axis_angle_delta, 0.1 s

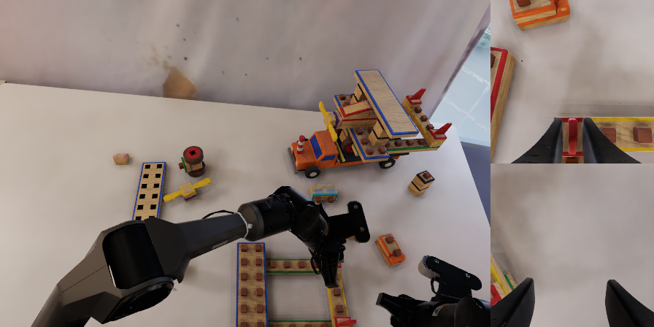R 168 -309 108, 22 -1 -98, -34 -94 -7, 50. L 289 -190 75, 7 -50 -86, -99 -14 0, 15. Camera 2 -36 733, 60 8 -79, 13 -99 0

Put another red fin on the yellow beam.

right position: 0.0 0.0 0.0; rotation: 0.10 -0.26 0.96 0.1; gripper: 5.4
left position: 0.1 0.6 0.7; rotation: -0.70 -0.59 0.40 0.1; gripper: 5.3
